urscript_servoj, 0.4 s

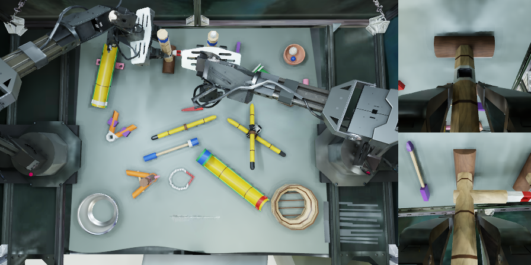R joints -23 26 -8 -32 64 -95, 298 -39 108, 51 -3 -86, 7 100 1, 26. L joints 50 18 10 -29 48 -110, 306 92 88, -2 -47 -88, 100 -7 1, 26. Camera 3 -2 854, 7 0 -100, 0 -100 0
servoj([-0.4088, 0.4588, -0.1417, -0.5634, 1.1140, -1.6577]) # right
rq_move(147) # right
servoj([0.8678, 0.3119, 0.1676, -0.5078, 0.8369, -1.9224]) # left
rq_move(147) # left

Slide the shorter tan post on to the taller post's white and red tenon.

rq_move(255) # right
servoj([0.8540, 0.3210, 0.1528, -0.4991, 0.8269, -1.9395]) # left
rq_move(164) # left
